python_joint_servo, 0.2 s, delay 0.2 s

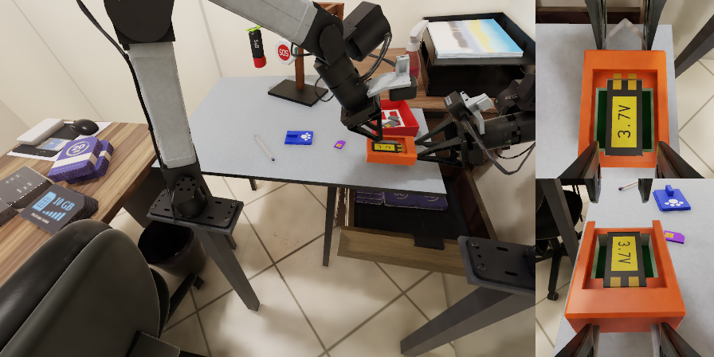R joints 0 101 37 -30 -66 -94, 221 -156 55, -3 91 -41, 100 3 0, 40. L joints -52 101 67 -26 20 31, 217 -57 101, 2 -58 -82, -100 -4 0, 34. Camera -241 4 438, 62 29 -73, 28 -95 -14
right.servo_j([0.003, 1.756, 0.641, -0.518, -1.148, -1.637])
right.gripper.move(0.040)
left.servo_j([-0.905, 1.765, 1.170, -0.456, 0.343, 0.537])
left.gripper.move(0.034)

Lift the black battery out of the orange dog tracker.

right.gripper.move(0.000)
left.servo_j([-0.906, 1.770, 1.163, -0.446, 0.342, 0.536])
left.gripper.move(0.035)
